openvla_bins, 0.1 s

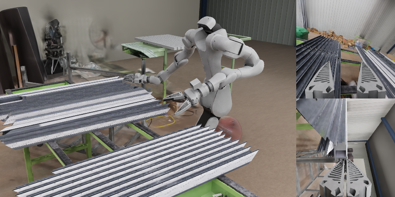R -221 -189 2765, -92 -9 39, -4 -95 -30, 5. L 124 46 1683, -88 44 -18, -44 -60 67, 119. Camera 955, 0 -94 -34

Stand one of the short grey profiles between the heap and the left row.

128 128 128 128 128 128 0 128 128 128 128 128 128 253
